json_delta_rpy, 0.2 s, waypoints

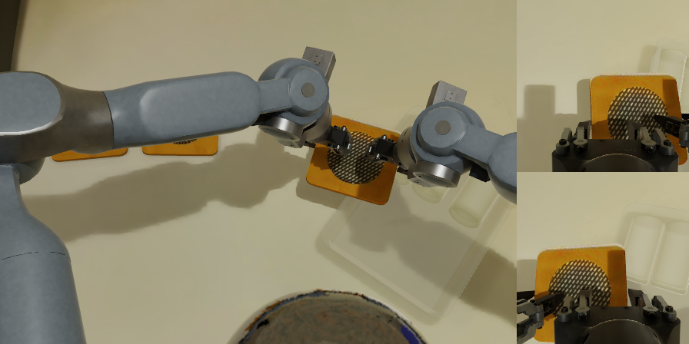R 502 -154 108, 30 11 -95, -25 -95 -19, 51. L 523 -56 108, 20 -25 -95, -31 -93 18, 52. Camera 21 34 1128, 40 3 -91, 6 -100 0

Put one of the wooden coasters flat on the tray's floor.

{"right": {"position": {"x": -40.1, "y": -17.6, "z": 2.0}, "rotation": {"roll": 0.8, "pitch": 0.1, "yaw": -3.4}, "grip": 0.49}, "left": {"position": {"x": -39.2, "y": -42.2, "z": 2.5}, "rotation": {"roll": -1.1, "pitch": 0.4, "yaw": -5.5}, "grip": 0.49}}
